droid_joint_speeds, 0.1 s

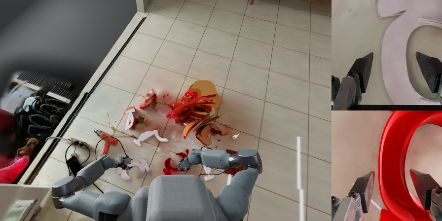R joints -15 51 -79 88 0 -19 -35, 246 -106 33, -12 23 -97, 88 47 1, 49. L joints 40 -29 48 -73 -19 -8 29, 284 300 26, 10 -49 -87, -98 -20 -1, 57. Camera 71 37 1482, 43 -1 -90, -1 -100 1

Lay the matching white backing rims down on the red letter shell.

[0.04, -0.06, 0.00, 0.11, 0.00, -0.04, -0.03, 0.51, 0.00, -0.08, 0.01, 0.12, 0.01, -0.05, 0.00, 0.43]
